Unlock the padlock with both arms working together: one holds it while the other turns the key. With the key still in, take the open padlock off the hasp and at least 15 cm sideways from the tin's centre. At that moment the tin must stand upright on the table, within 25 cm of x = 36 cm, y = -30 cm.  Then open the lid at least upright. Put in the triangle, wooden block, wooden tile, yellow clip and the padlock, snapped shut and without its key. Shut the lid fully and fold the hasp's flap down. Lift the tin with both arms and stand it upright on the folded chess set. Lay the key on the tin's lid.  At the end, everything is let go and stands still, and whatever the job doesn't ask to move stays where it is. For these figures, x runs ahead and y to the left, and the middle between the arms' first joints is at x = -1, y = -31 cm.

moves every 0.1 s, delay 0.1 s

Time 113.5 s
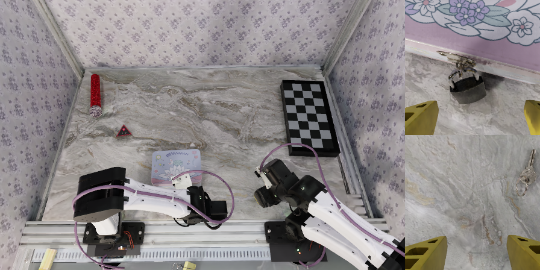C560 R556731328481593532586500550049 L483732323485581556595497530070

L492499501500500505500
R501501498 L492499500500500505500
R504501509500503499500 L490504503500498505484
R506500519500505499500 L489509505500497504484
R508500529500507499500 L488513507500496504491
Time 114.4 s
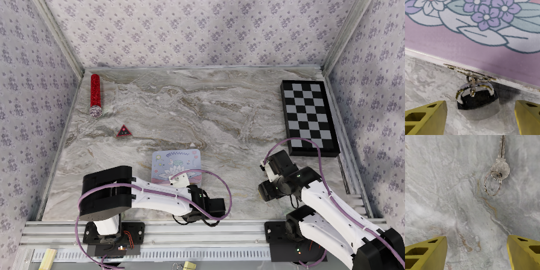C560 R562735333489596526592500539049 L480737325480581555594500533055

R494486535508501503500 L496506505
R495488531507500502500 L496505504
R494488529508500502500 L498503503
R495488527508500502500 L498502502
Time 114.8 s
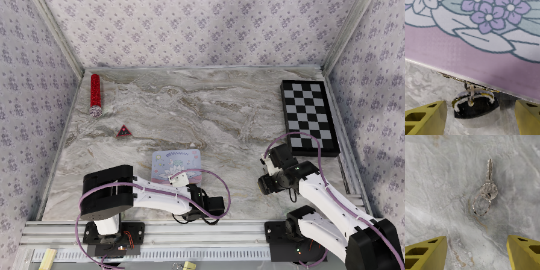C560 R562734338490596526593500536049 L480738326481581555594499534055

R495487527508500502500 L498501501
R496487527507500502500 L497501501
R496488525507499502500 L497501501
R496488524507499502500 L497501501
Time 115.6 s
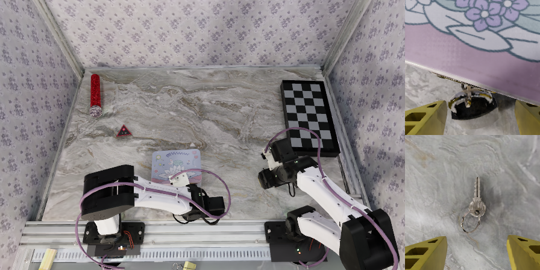C560 R563734343490596527595500532049 L480739326481581555594499534055

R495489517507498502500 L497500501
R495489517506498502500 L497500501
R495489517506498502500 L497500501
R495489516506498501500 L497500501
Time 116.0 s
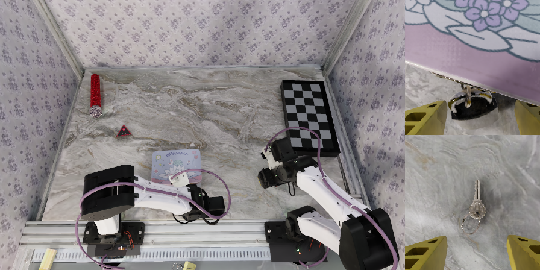C560 R563734343490596528595501532049 L480739326481581555594499534055

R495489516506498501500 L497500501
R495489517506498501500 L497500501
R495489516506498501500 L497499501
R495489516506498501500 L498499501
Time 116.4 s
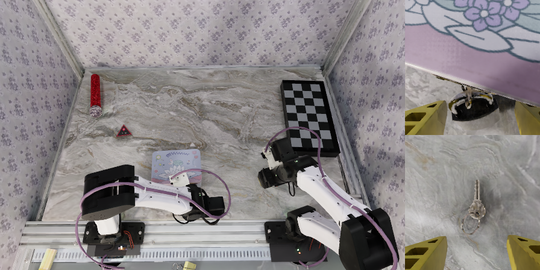C560 R563734343490596528595501532049 L480739326481581555594500533055

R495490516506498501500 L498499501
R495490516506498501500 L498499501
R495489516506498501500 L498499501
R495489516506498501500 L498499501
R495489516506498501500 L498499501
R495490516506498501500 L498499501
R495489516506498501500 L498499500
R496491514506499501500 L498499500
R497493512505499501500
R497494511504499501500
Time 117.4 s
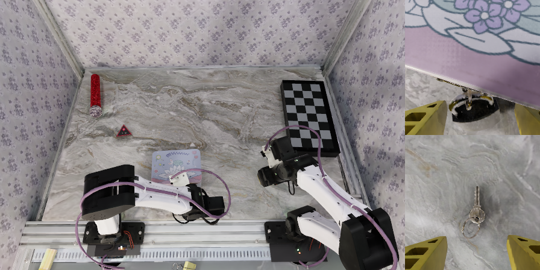C560 R562733345489595529595501533049 L480739326480581555594500533055

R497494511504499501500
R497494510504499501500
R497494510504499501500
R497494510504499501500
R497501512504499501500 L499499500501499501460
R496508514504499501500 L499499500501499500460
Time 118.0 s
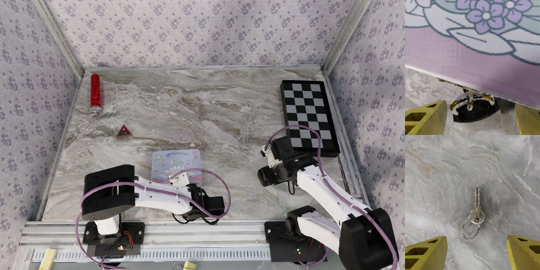C560 R562733345489595530594501533049 L479739326480581555594501533045

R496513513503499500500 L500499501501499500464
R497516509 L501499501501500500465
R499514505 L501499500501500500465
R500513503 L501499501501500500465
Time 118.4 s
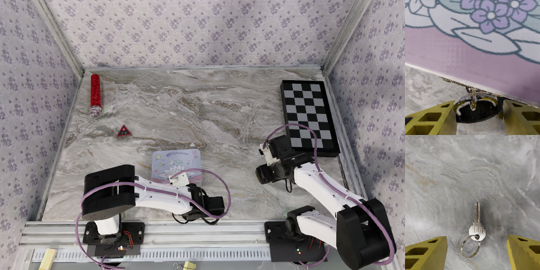C560 R561735348488594531594501533049 L479739326480581555594501533035

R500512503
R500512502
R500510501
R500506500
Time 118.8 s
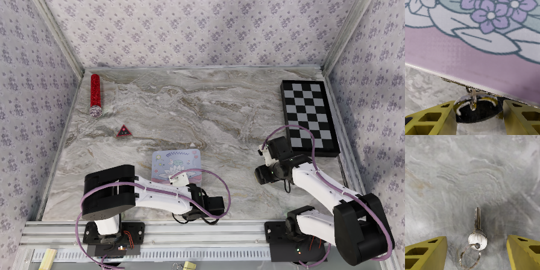C560 R561738349488594532594501533049 L479739326480581555594501533035

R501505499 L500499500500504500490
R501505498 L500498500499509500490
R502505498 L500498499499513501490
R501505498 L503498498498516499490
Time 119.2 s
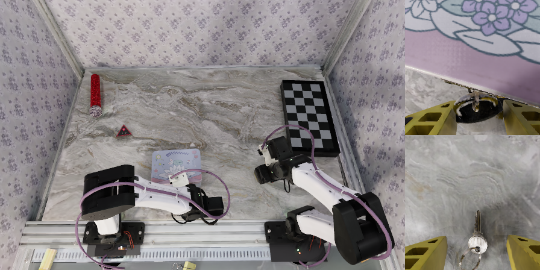C560 R561738349488594533594501533049 L478739327479580556595504530035

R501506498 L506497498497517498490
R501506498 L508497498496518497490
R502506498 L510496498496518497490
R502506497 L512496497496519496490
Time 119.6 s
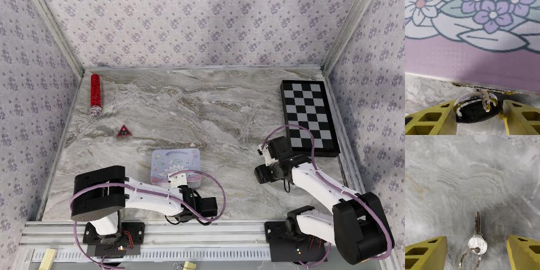C560 R561738350488594533594501533049 L476738327484581557598508516035

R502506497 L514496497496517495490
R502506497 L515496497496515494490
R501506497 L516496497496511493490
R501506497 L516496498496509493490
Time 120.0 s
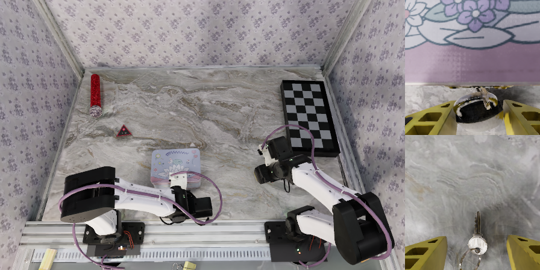C560 R561738350488594533594501533049 L475738327490582557599512501035

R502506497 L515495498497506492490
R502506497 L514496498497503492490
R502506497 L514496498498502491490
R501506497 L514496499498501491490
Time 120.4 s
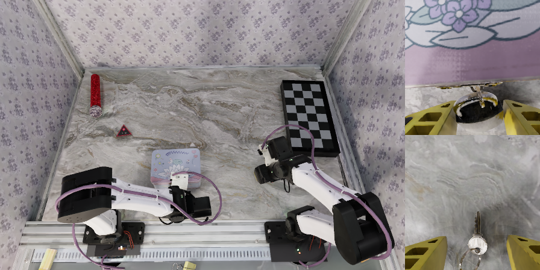C560 R561738350488594533594501533049 L475738327492582556599513495035

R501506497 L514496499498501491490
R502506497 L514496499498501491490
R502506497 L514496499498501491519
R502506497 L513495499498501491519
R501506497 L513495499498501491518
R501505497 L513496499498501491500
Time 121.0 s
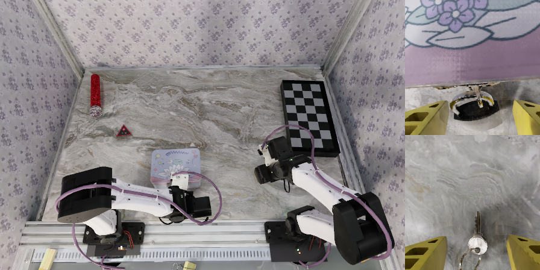C560 R561738350488594533594501533049 L476738327492582556599513495052

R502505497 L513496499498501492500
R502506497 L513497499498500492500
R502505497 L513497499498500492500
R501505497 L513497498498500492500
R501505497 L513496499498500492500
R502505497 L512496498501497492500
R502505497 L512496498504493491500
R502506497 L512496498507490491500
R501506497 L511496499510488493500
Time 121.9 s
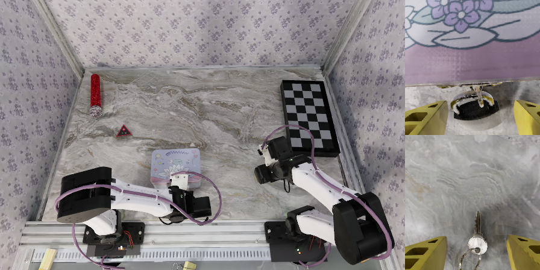C560 R561738350488594533594501533049 L476738327492582557599511498053

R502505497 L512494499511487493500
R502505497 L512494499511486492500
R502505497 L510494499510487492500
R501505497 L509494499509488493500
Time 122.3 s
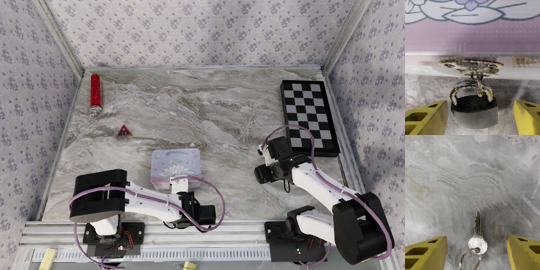C560 R561738350488594533594501533049 L476739326486576564599510510053

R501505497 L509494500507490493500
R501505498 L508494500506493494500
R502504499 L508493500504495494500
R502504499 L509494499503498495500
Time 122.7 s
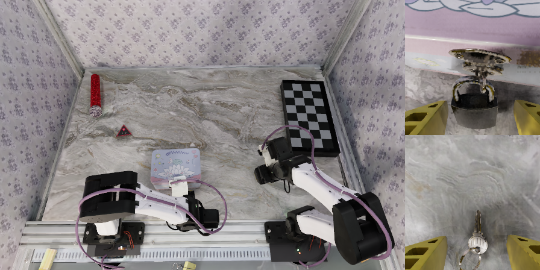C560 R561738349488594533594501533049 L476739326482572567598507519053

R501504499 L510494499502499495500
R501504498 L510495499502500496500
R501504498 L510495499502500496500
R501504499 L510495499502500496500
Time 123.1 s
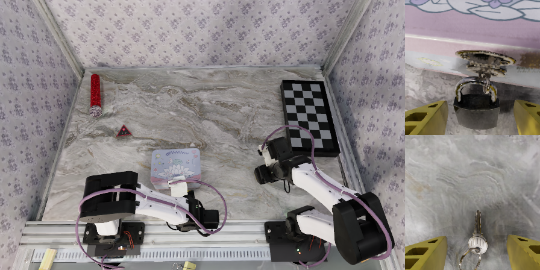C560 R561738349488594533594501533049 L476738326481571567598506521053

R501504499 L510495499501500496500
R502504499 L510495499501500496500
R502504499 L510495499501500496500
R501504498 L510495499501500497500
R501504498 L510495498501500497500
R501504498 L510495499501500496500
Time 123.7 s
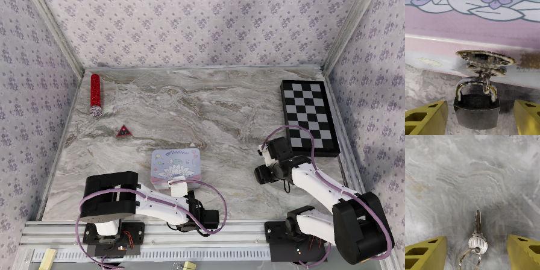C560 R561738349488594533594501533049 L476738326481571568598506521053

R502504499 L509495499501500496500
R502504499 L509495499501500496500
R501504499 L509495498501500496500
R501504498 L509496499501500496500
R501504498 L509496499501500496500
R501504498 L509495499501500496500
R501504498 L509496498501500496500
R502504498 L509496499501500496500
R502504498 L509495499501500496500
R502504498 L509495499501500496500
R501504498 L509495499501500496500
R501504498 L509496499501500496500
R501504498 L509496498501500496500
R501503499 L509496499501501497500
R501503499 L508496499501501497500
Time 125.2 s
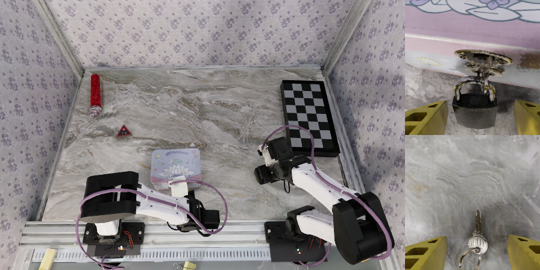C560 R561738349488594533594501533049 L476738326481571568598506521053

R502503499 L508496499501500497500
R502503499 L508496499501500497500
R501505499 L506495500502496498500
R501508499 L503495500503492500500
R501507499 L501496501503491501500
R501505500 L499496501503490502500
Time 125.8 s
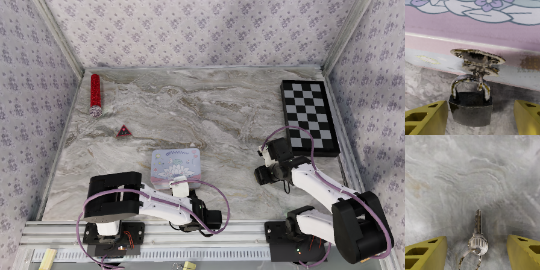C560 R561739349488594533594501533049 L477738326478570568597505525053

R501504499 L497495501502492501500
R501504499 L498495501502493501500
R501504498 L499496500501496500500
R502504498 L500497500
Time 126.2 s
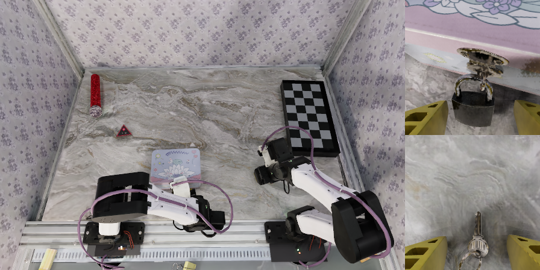C560 R561739349488594533594501533049 L477737325473568568595507531053

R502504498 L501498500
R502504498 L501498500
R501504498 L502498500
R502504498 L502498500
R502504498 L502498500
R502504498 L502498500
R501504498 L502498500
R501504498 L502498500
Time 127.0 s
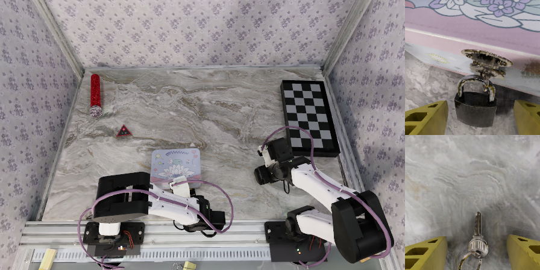C560 R561739349488594533594501533049 L476737325472568568594507532053

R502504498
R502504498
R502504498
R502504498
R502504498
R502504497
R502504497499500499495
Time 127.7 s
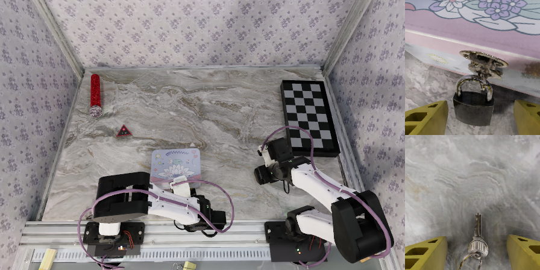C560 R561739350488593534594501533049 L477736325472568568594507533053

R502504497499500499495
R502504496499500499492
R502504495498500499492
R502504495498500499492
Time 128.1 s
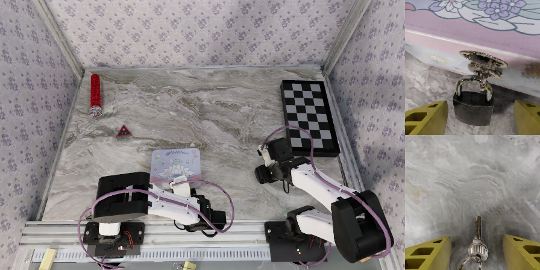C560 R560739350487593535594500533040 L477736325472568568594507533053

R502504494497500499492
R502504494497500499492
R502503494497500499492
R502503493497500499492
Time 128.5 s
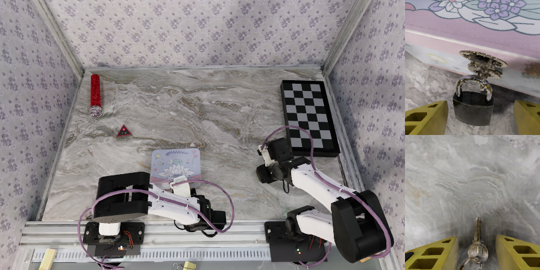C560 R560739351487593535594500533030 L477736325472568568594506533053

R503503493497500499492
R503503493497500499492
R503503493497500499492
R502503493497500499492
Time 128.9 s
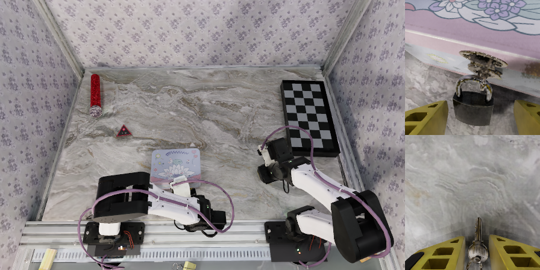C560 R560739351487593535594500533018 L477736325472568568594506533053

R502503493497500499493
R502503493497500499495
R503503493497500499495
R503503493497500499506
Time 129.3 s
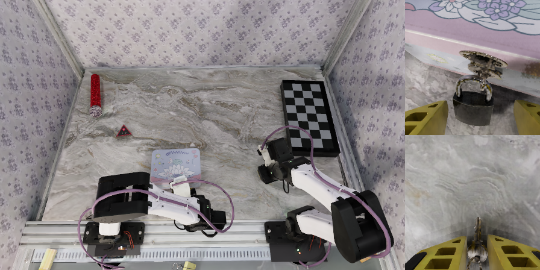C560 R560739351487593535594500533015 L477736325472568568594506533053

R502503493497500499500
R502503493497500499500
R502503493497500499500
R503503493497500499500
R503503493497500499500
R502503494
R502503494
R502502494
R502502494
R502502494
R502502495
R502502495
R502502495
R502502495
R502502495
R502502495
R500490497 L499500500501504500500
R499478500 L498500500501508499500
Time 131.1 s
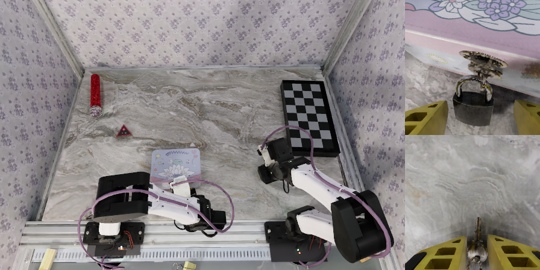C560 R560739351487593535594500534016 L477736325472568568594506533053

R494470508498498499500 L497500500501511499500
R488463522 L498499500502513498500
R480465538504496501500 L503496502503512496500
R476474544504495501500 L506496502503510496500
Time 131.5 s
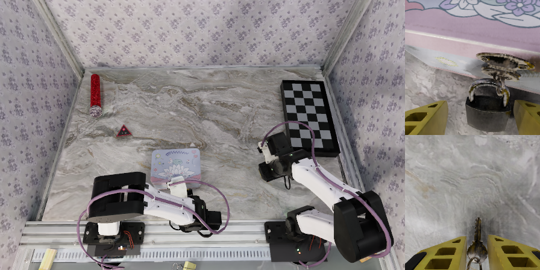C560 R560734351489595530594500534016 L474737326474569568595509528053

R474484546504494501500 L507496502503508496500
R474489547505494502500 L507496501504507497500
R478489539506496503500 L506495501504506497500
R478492538508496504500 L505495501504506497500
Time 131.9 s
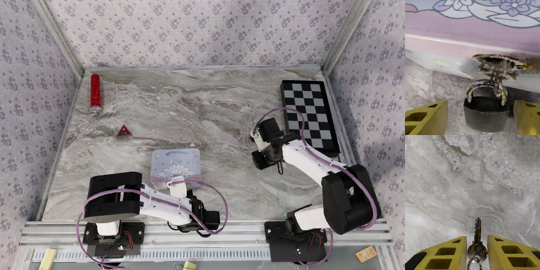C560 R555733360490596524592500539016 L474737326476569568596508525053

R478494537510496505500 L504495502504506497500
R478495537510497505500 L504495502503505497500
R479496535511497505500 L504495501503505497500
R480495533511498506500 L505495501503505497500
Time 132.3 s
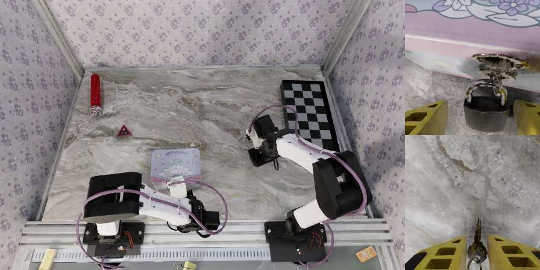C560 R553737363491597522591500541016 L474737326477569569597508525053

R482495531511498506500 L505495501503505497500
R483495529511499506500 L505495501503505497500
R484496527510499505500 L505495501504505497500
R485497524509499505500 L505495501504505497500
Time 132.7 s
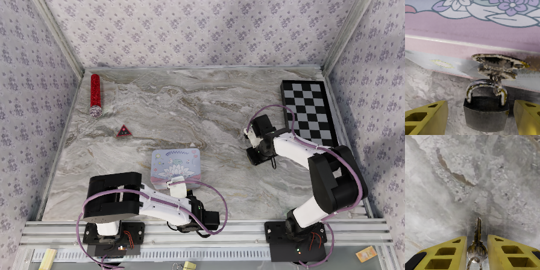C560 R552739366490597524591499541016 L474737326477569569597508524053

R487500521508499505500 L505495501504505497500
R487500520508499505500 L505495501503504497500
R488500518507499504500 L505495501503504497500
R489500515506499504500 L504496501503504497500
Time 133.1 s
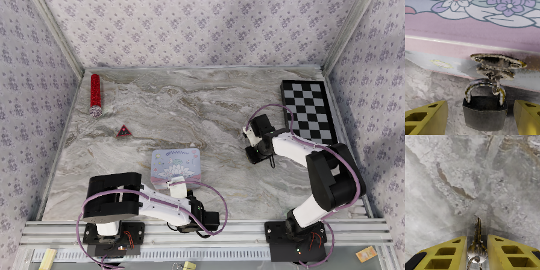C560 R551739368489596527591499542016 L474737326478568569597508524053

R490499513505499504500 L503497501503504497500
R491499512505499503500 L503497501503504498500
R491499511505499503500 L503497501502503498500
R491499511505499503500 L503497501502503498500
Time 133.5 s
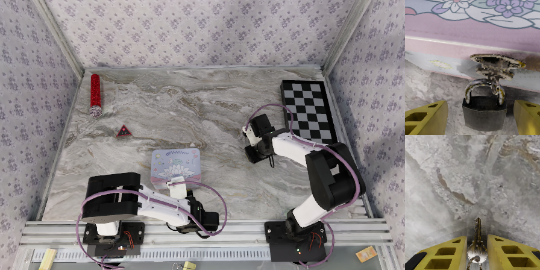C560 R550740369488595528591499542016 L475737326479568570597507523053

R491499511504499503500 L503497501502503498500
R491499510504499503500 L503497501502503498500
R491499510504499503500 L503497501502503498500
R491499510504499503500 L503497501502503498500
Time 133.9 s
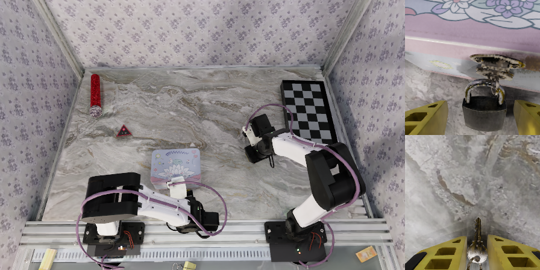C560 R550740369488595528591499542016 L475737326479568570597507523053

R491499510504499503500 L503497501502503498500
R491499510504499503500 L502498501
R492499509504499503500
R494498507503499502500
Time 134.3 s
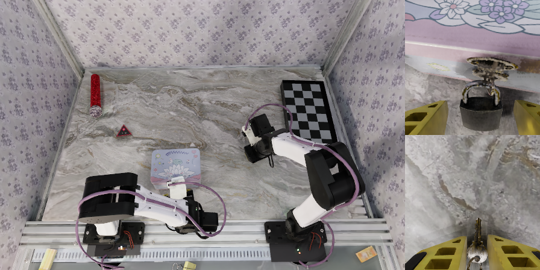C560 R550740370487595529591499542015 L475736326481567571598505521053

R495498506
R496498505
R496498504
R496499504501500502524 L501502498499502498500
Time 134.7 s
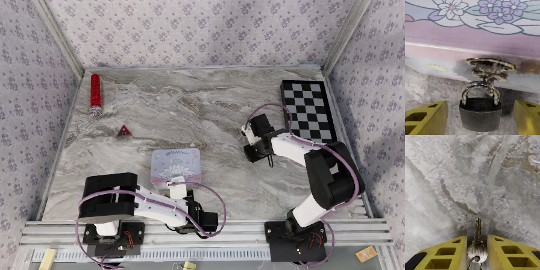C560 R549740370487594530591499542015 L475736326482567572598505520053

R497499504501500502524 L501504497498503496500
R497499503501500501514 L501503498498503496500
R497499502 L502502498498502497500
R498486502502500501507 L504502499
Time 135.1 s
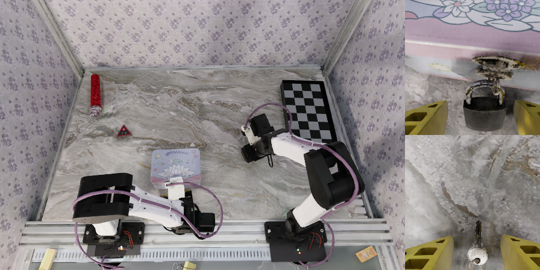C560 R549740371486594531591499542038 L475737326486568572598502518053

R498474502503500502507 L502503499
R499467500506500504507 L501503499
R499460501510500505500 L500503499
R499462501516500508500 L500503499
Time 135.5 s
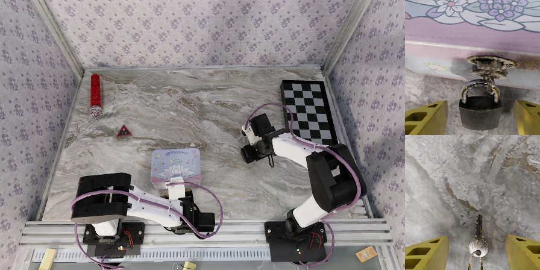C560 R549736370485594532591500542047 L475737326487568572599501517053

R502472496518501508500 L500502499
R503481494520501510500 L500502498
R501480502525501512500 L500502499
R498475509529501514500 L500502499
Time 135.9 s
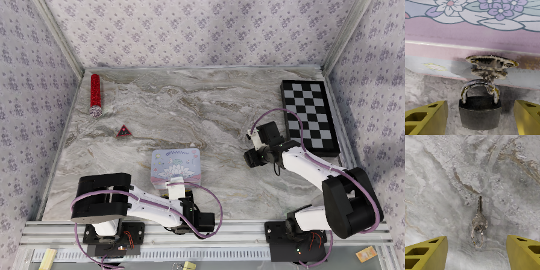C560 R551732364480588543590500543048 L475737326487568572599501517053

R496472513531501514500 L500502499
R496472516531502514500 L500502499
R496472518531502514500 L500502499
R495477520528503513500 L500502499
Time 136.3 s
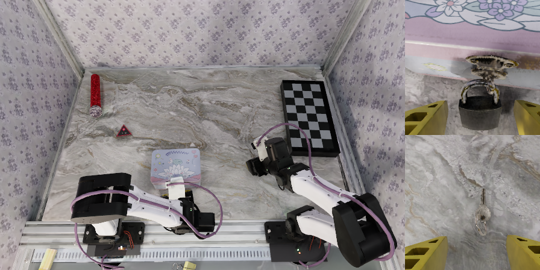C560 R551733360472576559590499544048 L475737326487568572599501516053

R494480523525503512500 L500502499
R493483527521503511500 L500502499
R492484528518503509500 L500502498
R493483527516503509500 L500502498
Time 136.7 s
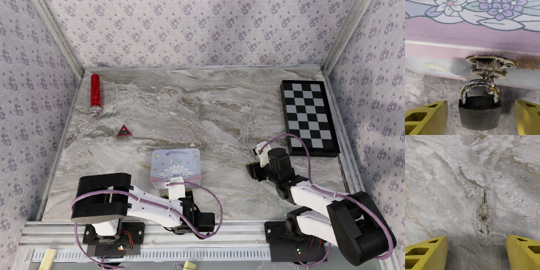C560 R551736361468567568590499543048 L475737326487568572599501516053

R493478525515503508500 L500502498
R495480521513503507500 L500502499
R496483519511503506500 L500502499
R497487518509503506500
